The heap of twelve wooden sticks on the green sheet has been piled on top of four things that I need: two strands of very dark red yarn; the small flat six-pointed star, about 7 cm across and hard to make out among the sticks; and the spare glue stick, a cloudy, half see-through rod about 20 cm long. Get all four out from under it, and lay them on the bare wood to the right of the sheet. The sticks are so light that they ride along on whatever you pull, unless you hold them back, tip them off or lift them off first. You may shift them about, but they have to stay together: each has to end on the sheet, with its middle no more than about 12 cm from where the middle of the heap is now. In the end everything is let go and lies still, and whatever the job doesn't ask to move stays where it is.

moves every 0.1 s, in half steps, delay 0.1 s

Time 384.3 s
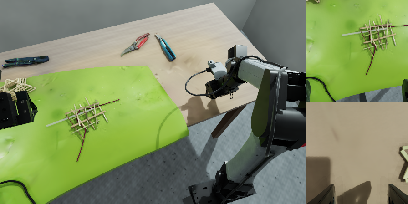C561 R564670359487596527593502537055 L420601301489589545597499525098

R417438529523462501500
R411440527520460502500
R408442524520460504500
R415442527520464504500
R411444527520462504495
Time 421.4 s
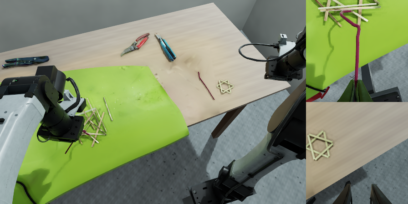C561 R607639356505595532599500483021 L443639299500600497599499488004

L501506492
L501506496
L501506496
L501504496
L501502496
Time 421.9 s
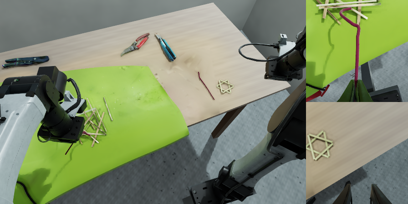C561 R607639356505595532599500483021 L443640298500600495599499488004

L501502498
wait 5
L528506509509500499500
L557510519518502497500
L576510525527502496500
L554498516523498495500
L553492518523496495500
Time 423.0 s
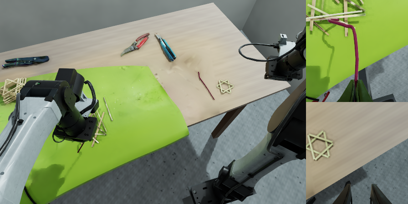C561 R607639356505595532599500483022 L451643301500600501599500483004

L563496527523496493500
L578500532525498494500
L553496520518496496500
L550496521516494495500
L555496531518494496500
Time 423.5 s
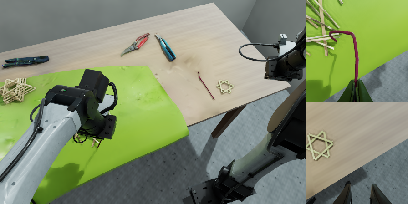C561 R607639356505595532599500483022 L465643306503599513598500481004

L570500538518496496500
L548502526511496497500
L548502533513494498500
L557494544518496496500
L573492552520498496500
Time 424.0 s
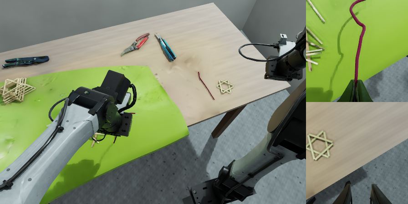C561 R607639356505595532599500483022 L476645310505598521598500481004

L551488542516496497500
L553484545518496496500
L561484552523496495500
L578484557525498494500
L553486543518498496500
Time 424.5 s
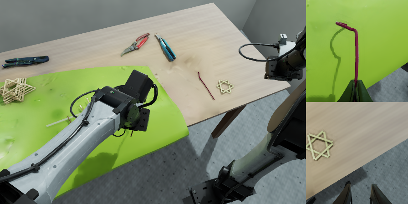C561 R607639356505595532599500483022 L489647317506595529598500479004

L551486544518496496500
L560486554520496496500
L579488560523498495500
L554488545518498496500
L553488545514498496500
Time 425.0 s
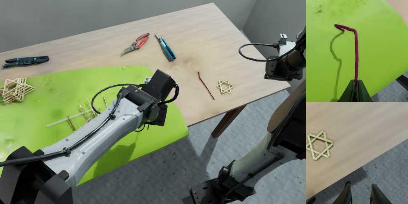C561 R607639356505595532599500483022 L502649323508593537598501478004

L560486554514498496500
L579490562515498494500
L556492546512498496500
L554492547510498495500
L560490554512498496500
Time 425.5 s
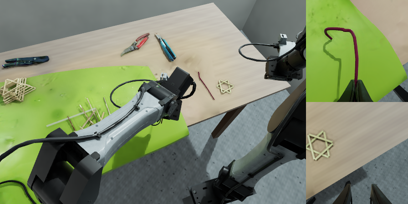C561 R607639356505595532599500483022 L513652330508591540597501478004

L575494561512500496500
L554498541507500498500
L551500542507500498500
L558498549507498498500
L573500558509500497500
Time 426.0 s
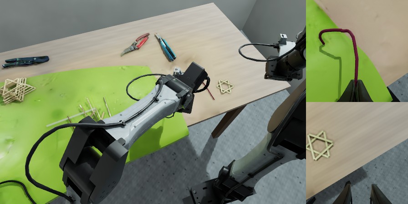C561 R607639356505595532599500483022 L525654338509590543597501477004

L552502540507500498500
L551508538507500498500
L555508544509500497500
L567512552510500495500
L561538539507500498500
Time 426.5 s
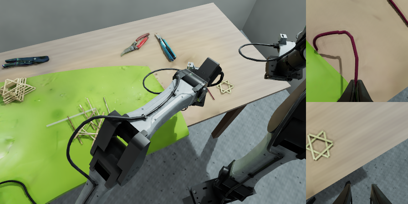C561 R607639356505595532599500483022 L537657347511589545597501476004

L553552532
L537548523
L529540520
L527528521508498496500
L527520521508498494500
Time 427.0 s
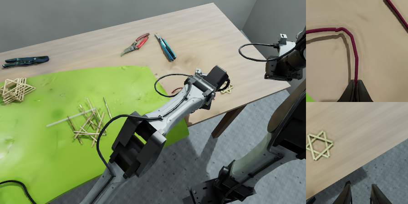C561 R607639356505595532599500483022 L545670349510589544597502475004

L523520518508498496500
L520516515506498496500
L518508516508498496500
L514504515508498496500
L511502516508498496500
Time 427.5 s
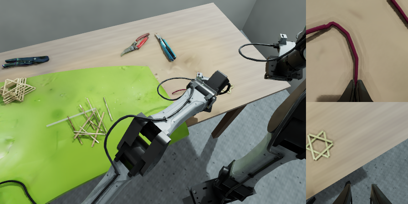C561 R607639356505595532599500483022 L547676350509589544597502476004

L510504514508498496500
L509512511505500497500
L506518508
L503522503
L501520503
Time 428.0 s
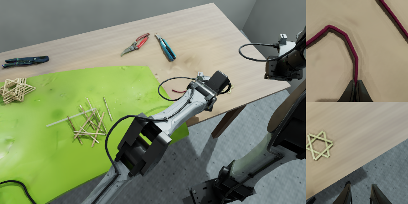C561 R607639356505595532599500483022 L549676351511588546597500476004

L501516503
L499516502
L499514504
L499514502
L499512502
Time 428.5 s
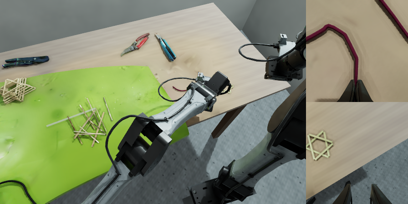C561 R607639356505595532599500483022 L549676351512588547597500476004

L497510501
L497510501
L497510501
L498510499
L498510499
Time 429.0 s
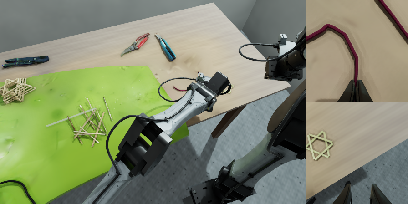C561 R607639356505595532599500483022 L549677352511587547597500476004

L498510499
L498510499
L498510499
L498510499
L498508499
L498508499
L498508499
L497472508504500499500
L497438516509500497500
L496404524516500497500
L498368531520500496500
L502344539528500492500
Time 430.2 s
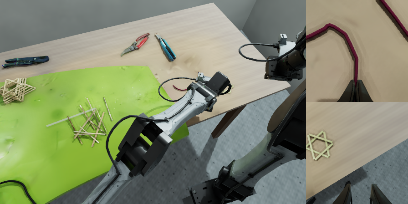C561 R607639356506595532599500483022 L549675352510588547597502476004

L509360537527500488500
L502364532527500488500
L504348533530500487500
L504352531528500486500
L504354527526500485500
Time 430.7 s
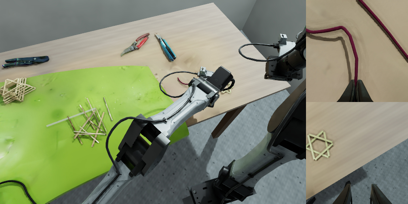C561 R607639356506595532599500483022 L549669355509585553597505476004

L503342528529500482500
L504344527529500482500
L501348522527500484500
L497370516521500486500
L496392511519500487500
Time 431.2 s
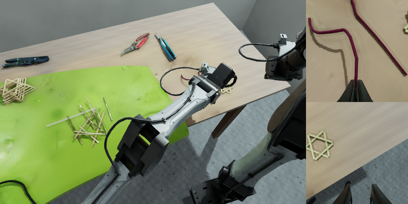C561 R607639356506595532599500483022 L550664357511581558597504476004

L497416501512500489500
L498428493508500490500
L503436484503500491500
L508448477499498489500
L513456475496498488500
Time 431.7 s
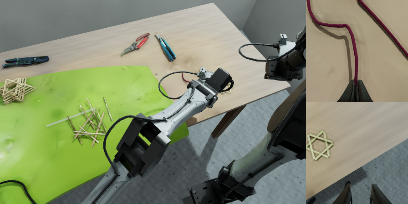C561 R607639356506595532599500483022 L548671355508583555597507476004

L516466470491500489500
L519462475493500489500
L518472478493500489500
L518478483493500489500
L518484485492502491500
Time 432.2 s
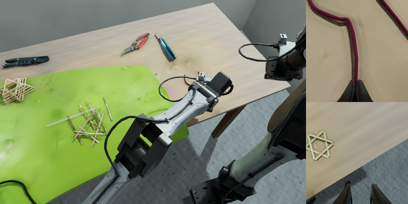C561 R607639356506595532599500483022 L548674351507587549597505477004

L519482487494502492500
L521472492497502491500
L520476492497502491500
L520482492499502489500
L520488490499502491500
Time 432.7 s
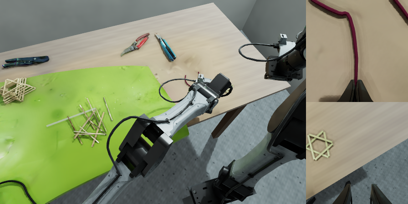C561 R607639356506595532599500483022 L548677350506588547597505477004

L517494487499502491500
L515500486496502492500
L512500483496502494500
L500500500500500500500
L500500500
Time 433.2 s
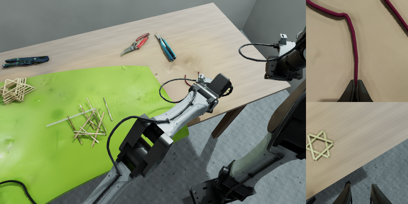C561 R607639356506595532599500483022 L549677351508587549597504478004

hold
hold
hold
hold
hold
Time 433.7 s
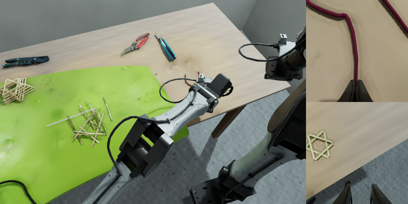C561 R607639356506595532599500483022 L549676351508587549597504478004

hold
hold
L501500498498500499518
L501498498498500499518
L503498497499500497510
L503498497
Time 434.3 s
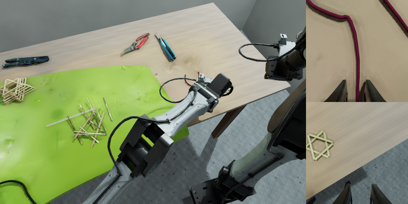C561 R607639356506595532599500483022 L549676351507586550597505478021

L502500494
L502500494
L499470496
L497438495
L467408491499508497500
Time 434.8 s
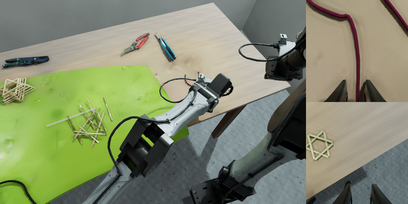C561 R607639356506595532599500483022 L548676350506588548597506478021

L443378500507514492500
L423368498509518492500
L446370518516514490500
L451366526521514488500
L448374518521516488500
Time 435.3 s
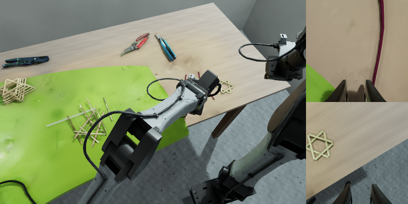C561 R607639356506595532599500483022 L536672345506592539596506471021

L458388511518514489500
L449390519520514490500
L439400518521516488500
L420408512518520491500
L441408518520516492500
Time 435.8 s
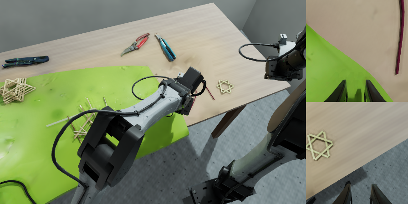C561 R607639356506595532599500483022 L524668342511592537593503463021

L443406519520518490500
L441412514520520490500
L426416507520524492500
L446414518522518490500
L446414518522518490500
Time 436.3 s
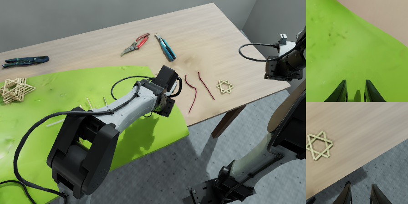C561 R607639356506595532599500483022 L509667340516593534590501455021

L441418514522520490500
L425422511521524492500
L443420519523518493500
L444422517523520493500
L439426513523522493500
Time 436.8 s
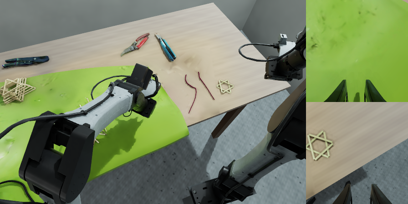C561 R607639356506595532599500483022 L495666339521593531585498448021

L425428511523524495500
L441426518525520496500
L444426515525522496500
L436432508523524495500
L421434503522524497500
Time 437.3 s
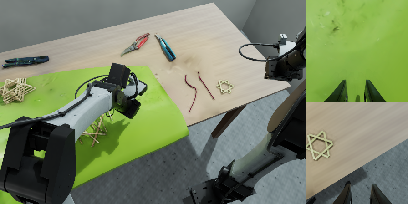C561 R607639356506595532599500483022 L482665338526592529580496440021

L440434510522520499500
L442434508523522499500
L436436508523524499500
L418436505523526499500
L437436511523522499500
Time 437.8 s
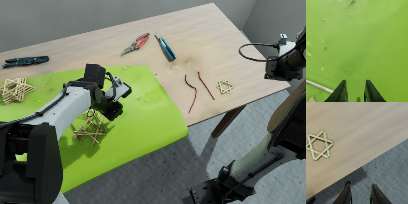C561 R607639356506595532599500483022 L468665335531592524574493433021

L441436512525524500500
L435436512525526500500
L418436513527526501500
L435436525528522503500
L436438529528524503500
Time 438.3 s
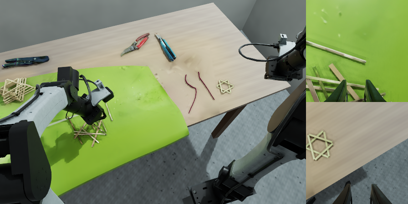C561 R607639356506595532599500483022 L453664331536591520567490427021

L429444525527526502500
L412454524524526504500
L431458524523522506500
L433460524525522506500
L425460522523524506500
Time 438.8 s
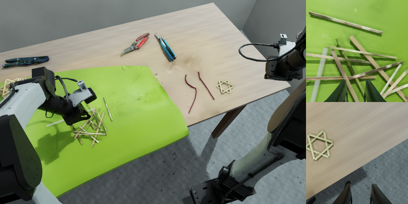C561 R607639356506595532599500483022 L440663330540590518559490420021

L407464520523524506500
L425466522523520508500
L428468520523520508500
L422470518523520508500
L410474519523520508500
